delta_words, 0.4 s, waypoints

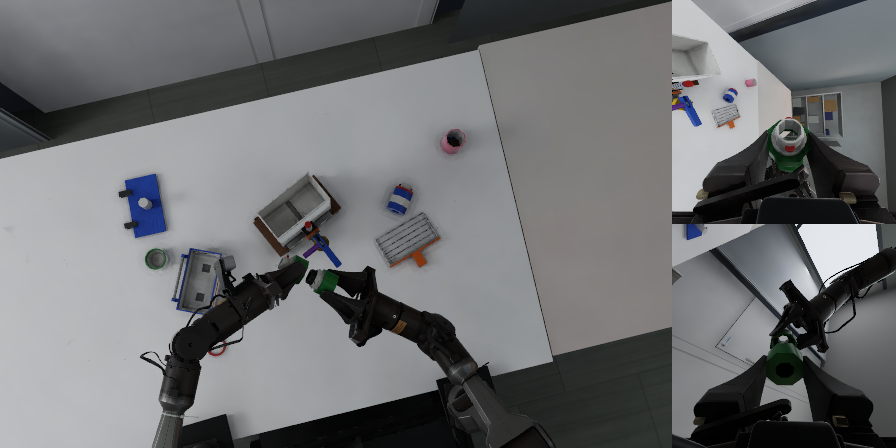R -14 1139 56, -87 -28 40, -14 -65 -75, 45. L -77 1122 86, 77 26 58, 32 -95 1, 45. Camera 1499, 0 99 15, 100 0 0

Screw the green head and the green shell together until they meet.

R right 0 tipaway 0 close 45 L right 6 up 3 near 3 tipaway 0 close 11
